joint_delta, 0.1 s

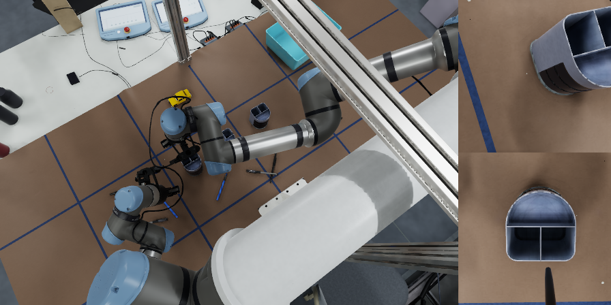R joints 27 3 47 -95 97 -107, 501 269 270, 20 0 -98, 4 100 1, 8. L joints -48 -81 -117 -132 -129 -49, 359 398 180, 3 -36 -93, -34 -88 33, 33. Camera 61 329 1361, 25 -17 -95, -56 -83 0

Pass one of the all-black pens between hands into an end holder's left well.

R500500500500500500492 L600537441676629309499
